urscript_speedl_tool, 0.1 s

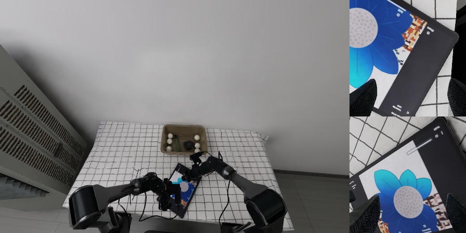R 89 847 284, -49 87 4, 76 40 51, 70. L -12 861 172, 32 94 -8, -1 -8 -100, 75. Camera 936, 1 76 65, 100 -1 0

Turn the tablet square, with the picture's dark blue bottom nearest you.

speedl(in_tool([0.073, 0.057, 0.014, -0.10, -0.13, -1.16]), a=5) # right
rq_move(75) # right
speedl(in_tool([0.036, 0.086, -0.011, 0.12, 0.02, 1.01]), a=5) # left
rq_move(63) # left
